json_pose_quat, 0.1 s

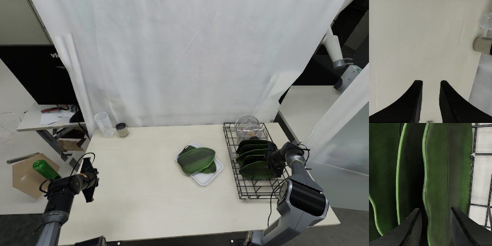R 349 -459 166, 35 -3 -94, -94 -3 -35, 32. L 243 346 237, 57 11 -82, 80 14 58, 19. Camera -98 -7 913, 70 -3 -72, -2 -100 3
{"right": {"position": [0.349, -0.459, 0.166], "rotation": [0.113, -0.704, 0.688, -0.138], "gripper": 0.032}, "left": {"position": [0.243, 0.346, 0.237], "rotation": [0.192, 0.611, 0.731, 0.236], "gripper": 0.019}}

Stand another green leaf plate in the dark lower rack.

{"right": {"position": [0.347, -0.458, 0.164], "rotation": [0.110, -0.703, 0.690, -0.131]}}
